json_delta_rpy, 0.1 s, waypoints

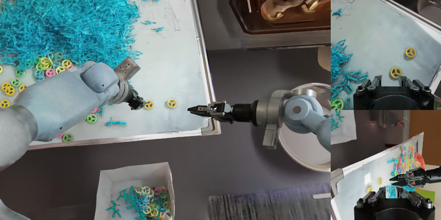R 498 -78 99, 29 86 -43, 4 44 90, 21. L 572 64 48, 21 -30 -93, -83 -56 0, 37. Camera 134 39 1158, 33 -4 -94, -11 -99 0

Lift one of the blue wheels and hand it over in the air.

{"right": {"position": {"x": -0.3, "y": -0.1, "z": 0.5}, "rotation": {"roll": -0.4, "pitch": -0.3, "yaw": -0.1}}, "left": {"position": {"x": -20.2, "y": 212.6, "z": 1.6}, "rotation": {"roll": 1.2, "pitch": -2.2, "yaw": -5.4}}}
